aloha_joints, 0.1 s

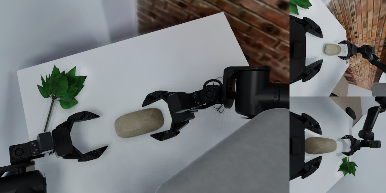R joints -36 -52 74 -116 -25 21 24, 309 22 45, 8 78 -63, 100 -4 8, 92. L joints 6 26 2 -84 2 -20 -85, 319 150 44, 3 -93 -38, -100 1 -10, 92. Camera 160 70 840, 28 -9 -96, -31 -95 0
[0.109, 0.449, 0.033, -1.466, 0.033, -0.354, -1.487, 1.00, -0.621, -0.902, 1.289, -2.027, -0.441, 0.363, 0.413, 1.00]

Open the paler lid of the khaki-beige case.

[0.092, 0.460, -0.007, -1.431, 0.045, -0.386, -1.466, 1.00, -0.602, -0.928, 1.286, -2.014, -0.429, 0.294, 0.410, 1.00]
